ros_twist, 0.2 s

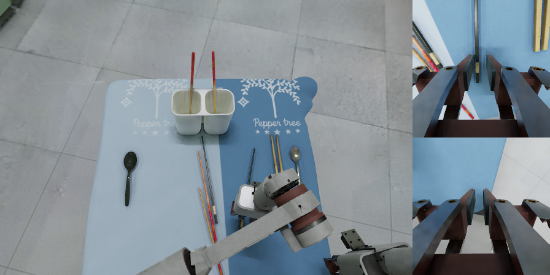R 355 -143 73, 0 0 -100, 21 -98 0, 12. L 461 27 30, -1 -1 -100, -26 -96 1, 20. Camera 370 145 718, 40 -4 -92, -4 -100 3

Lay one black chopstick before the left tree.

right_twist: {linear: {x: 0.000, y: 0.000, z: 0.000}, angular: {x: 0.00, y: 0.00, z: 0.00}}
right_gripper: {position: 0.012}
left_twist: {linear: {x: 0.006, y: 0.016, z: -0.020}, angular: {x: 0.02, y: -0.01, z: 0.03}}
left_gripper: {position: 0.019}
